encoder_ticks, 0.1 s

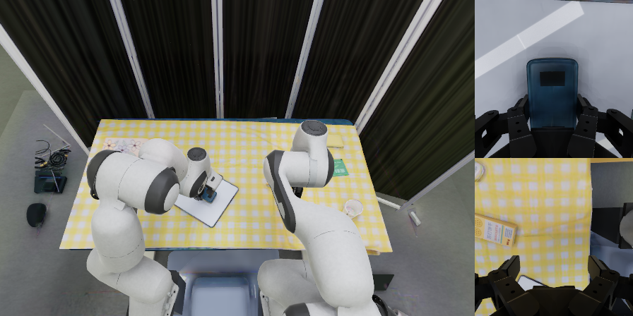R joints 0 -40 1 -154 0 111 46, 323 -251 303, -3 -1 -100, -100 1 3, 85. L joints -21 15 1 -149 -1 164 52, 407 99 27, 0 0 -100, -90 44 0, 52. Camera -152 -47 1243, 53 0 -85, 4 -100 2
2045,1587,2057,299,2046,3316,2571,85,1809,2220,2055,351,2037,3916,2637,52

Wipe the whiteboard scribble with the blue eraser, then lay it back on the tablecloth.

2045,1587,2057,299,2046,3316,2571,85,1798,2221,2053,349,2039,3917,2623,12
